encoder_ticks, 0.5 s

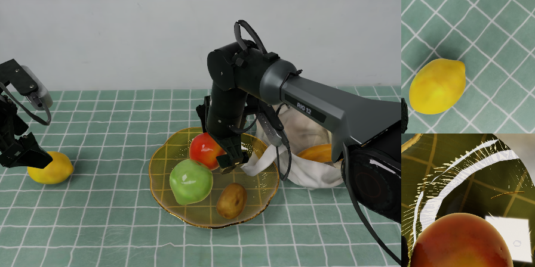R joints 31 139 -122 0 68 105, 438 -10 50, 14 9 -99, -94 -30 -16, 89. L joints 14 97 -71 -25 58 74, 371 298 151, 26 -28 -92, -76 -65 -2, 88. Camera 1 20 546, 70 1 -72, -1 -100 -2
2403,3626,655,2052,2823,3243,89,2202,3150,1237,1758,2710,2895,88

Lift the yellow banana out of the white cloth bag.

2363,3425,766,2071,2829,3012,84,2202,3150,1237,1758,2710,2895,88
